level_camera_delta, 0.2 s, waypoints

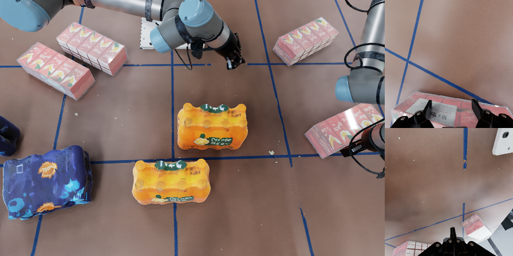R 203 669 575, 59 79 16, 8 -25 96, 0. L 596 758 304, 21 95 23, -86 29 -42, 88. Camera 791, 4 90 42, 100 -5 0

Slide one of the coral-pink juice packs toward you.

R500500500500500500500 L476501577501457500500
